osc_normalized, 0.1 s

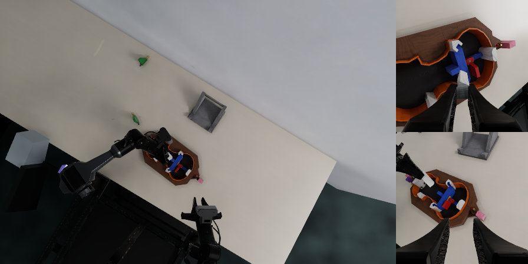R 224 -183 244, 49 48 -73, 42 -86 -28, 29. L 314 50 144, -5 -48 -88, -36 -81 46, 15. Camera 399 -84 1314, 7 5 -100, 50 -86 -1

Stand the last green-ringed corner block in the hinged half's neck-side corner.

[0.000, 0.000, 0.000, 0.000, 0.000, 0.000, 0.41, 0.009, 0.022, -0.016, 0.039, -0.054, -0.088, 1.00]
